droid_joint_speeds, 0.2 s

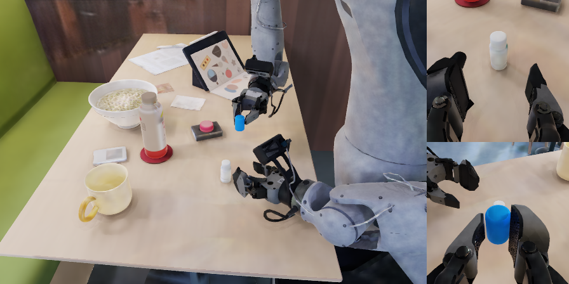R joints 2 -49 -78 -101 -21 12 -69, 273 -113 129, 36 93 -10, 93 -36 -1, 24. L joints 118 -78 -69 -101 102 -16 17, 257 22 70, 71 -67 -22, -69 -73 0, 54. Camera 297 596 591, 5 -80 -60, -100 -6 0

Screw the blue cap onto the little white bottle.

[-0.26, -0.08, 0.12, 0.21, 0.04, 0.03, -0.06, 1.00, -0.26, -0.14, 0.08, 0.37, 0.05, 0.04, 0.08, 0.55]
